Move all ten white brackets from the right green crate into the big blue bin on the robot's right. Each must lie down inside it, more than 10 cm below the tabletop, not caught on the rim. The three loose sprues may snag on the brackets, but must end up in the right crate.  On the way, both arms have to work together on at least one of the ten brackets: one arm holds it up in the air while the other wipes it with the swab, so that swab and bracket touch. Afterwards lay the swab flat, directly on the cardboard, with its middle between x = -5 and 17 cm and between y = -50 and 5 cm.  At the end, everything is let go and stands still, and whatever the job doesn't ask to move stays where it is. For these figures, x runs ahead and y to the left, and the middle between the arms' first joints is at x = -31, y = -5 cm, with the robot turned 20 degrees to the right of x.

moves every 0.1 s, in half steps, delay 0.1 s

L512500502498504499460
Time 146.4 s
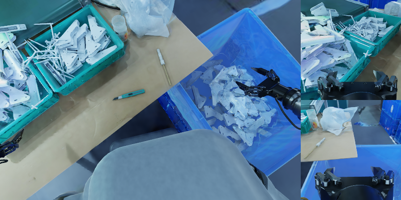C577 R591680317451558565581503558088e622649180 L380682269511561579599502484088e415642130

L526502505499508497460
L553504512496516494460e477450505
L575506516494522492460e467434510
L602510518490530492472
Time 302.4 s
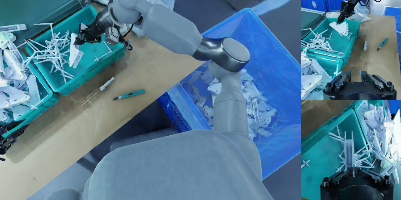C577 R428679348421561491438421501002e566650315 L401669271542564564583501444021e410572157

hold
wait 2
R511496498502498494499
R523494495501498490499
R547484493505494479499
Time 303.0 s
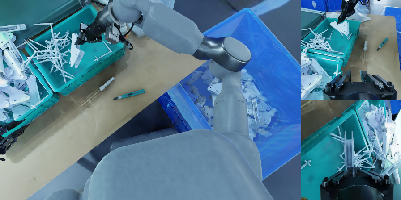C577 R430678347423563491437423500002e566648315 L401669271542564564583501444021e410572157

R567482491509490469499
R590466491513488462499
R612468488516488453499
R625468493517490451499
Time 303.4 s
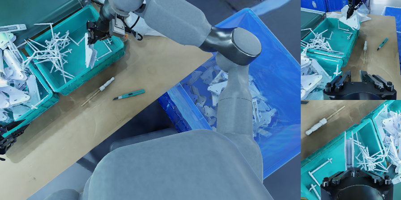C577 R447674345443581491419442491002e569636317 L401669271542564564583501444021e410572157

R628470492515492452499
R635480496514498454499e546374482
R636486499514502458499e554348466
R643494508516508461499
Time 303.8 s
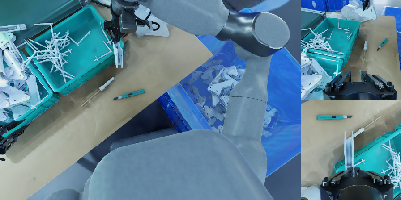C577 R474668343474596498405474483002e576615315 L401669271542564564583501444021e410572157

R643502508516512465499
R640514506514520473499
R639520508512524479499e570456450
R637532514513530486499e581482450
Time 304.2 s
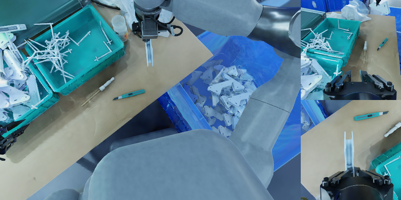C577 R500668345494599509401495491002e587598307 L401669271542564564583501444021e410572157

R632536516515534493499
R630548509510538497499
R626552508509540499499
R623560498507538498499
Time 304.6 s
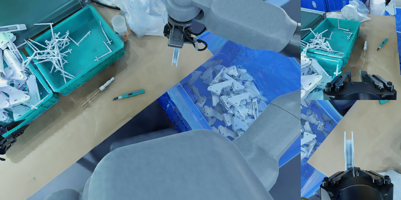C577 R528675348504598518401501516002e605599296 L401669271542564564583501444021e410572157

R621564487503536497499
R617570473496534492499e553520451
R614572464493534491499e544516454
R610572458491532490499
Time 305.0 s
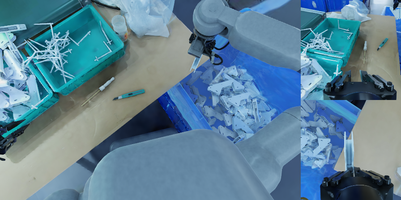C577 R557690346514597518411504546002e621607284 L401669271542564564583501444021e410572157

R607576448486530491499
R600580437482528490499
R596580432479526488499
R590580425477524488499
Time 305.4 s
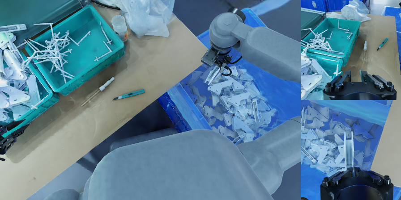C577 R576703337522597506422513561002e627612277 L401669271542564564583501444021e410572157

R588580423475524487499
R586582418472522488499
R586580416472522488499
R585582413471522486499
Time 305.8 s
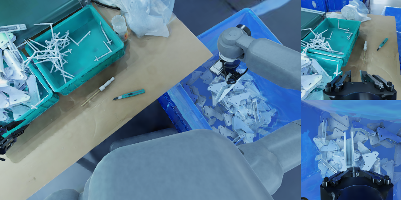C577 R596722319530594482436534569002e630617274 L401669271542564564583501444021e410572157

R585582415471522486499e492508516
R586580418471522486499
R588578416473522486499
R588578416473522486499
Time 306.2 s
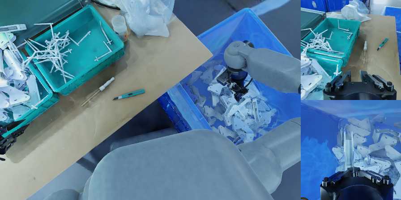C577 R612738301533585458451553569002e629620277 L401669271542564564583501444021e410572157

R589578415471520486499
R590576419471520486499
R590576417471522486499
R588572425476518485499
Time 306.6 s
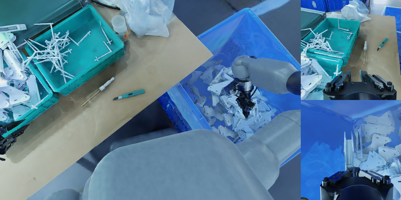C577 R628755284530571437466570562002e623628285 L401669271542564564583501444021e410572157

R583568432477516486499
R562568450483512488499
R547572470489508490499
R525564488495504496499
